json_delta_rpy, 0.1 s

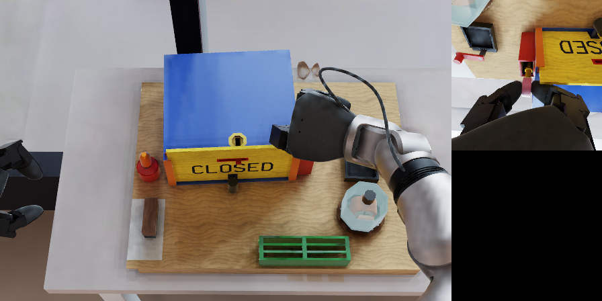R 415 -88 139, 53 0 -85, -7 100 -5, 11, tips -10 68 124, -10 87 122, -47 34 57. L 286 269 190, 28 -61 -74, 95 4 32, 32, tips 26 56 121, 29 96 126, 51 33 44. Camera 3 2 892, 45 3 -89, 4 -100 -1

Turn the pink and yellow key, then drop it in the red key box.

{"right": {"position": {"x": 0.1, "y": -0.1, "z": -0.4}, "grip": 0.00}, "left": {"grip": 0.40}}
